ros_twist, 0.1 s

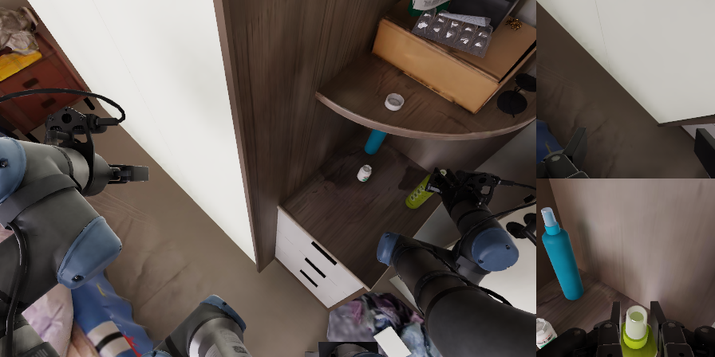R 494 -486 212, 86 -11 -50, -13 -99 0, 27. L 376 291 415, 46 -1 -89, 1 -100 2, 88. Camera 73 -10 985, 46 1 -89, 1 -100 0

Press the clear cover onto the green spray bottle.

right_twist: {linear: {x: 0.001, y: -0.003, z: -0.032}, angular: {x: 0.00, y: 0.00, z: 0.00}}
right_gripper: {position: 0.066}
left_twist: {linear: {x: 0.000, y: 0.000, z: 0.000}, angular: {x: 0.00, y: 0.00, z: 0.00}}
left_gripper: {position: 0.088}
